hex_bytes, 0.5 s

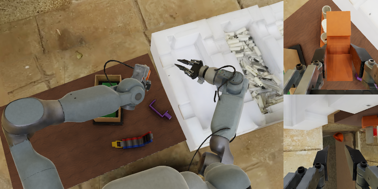R 173 1194 538, -77 38 51, -55 0 -84, 25. L 7 1146 432, 15 87 48, 95 1 -31, 34. Camera 1447, 0 95 30, 100 0 0

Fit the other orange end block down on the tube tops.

80D7FC7E780280D805C2A8848AC92E7FD7FF7FEFFF
